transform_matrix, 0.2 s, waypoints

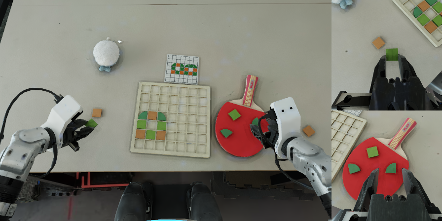R 296 -260 53, 69 21 -69, 29 -96 0, 45. L 303 211 49, 47 -47 -74, -68 -73 4, 23. Camera 89 3 678, 38 -1 -93, -2 -100 0
right matrix: 0.663 0.294 0.689 0.296 0.204 -0.956 0.211 -0.260 0.721 0.000 -0.693 0.053; gripper: 0.045
left matrix: 0.562 -0.679 0.473 0.303 -0.488 -0.733 -0.474 0.211 0.668 0.036 -0.743 0.049; gripper: 0.023

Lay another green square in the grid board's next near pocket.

right matrix: 0.663 0.294 0.689 0.296 0.205 -0.956 0.211 -0.260 0.720 0.001 -0.694 0.053; gripper: 0.046
left matrix: 0.430 -0.864 0.260 0.290 -0.662 -0.498 -0.560 0.138 0.614 0.069 -0.786 0.044; gripper: 0.011
